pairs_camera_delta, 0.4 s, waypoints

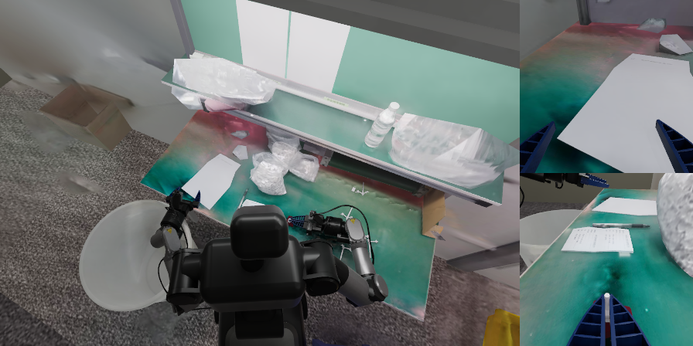R 157 232 1234, -92 -9 38, 27 -85 46, 4. L -363 93 1284, 19 -68 71, 98 17 -11, 102. Camera 1233, -2 -48 -88

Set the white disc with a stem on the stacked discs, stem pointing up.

R: position x=+0 y=+0 z=+1 grip=+26
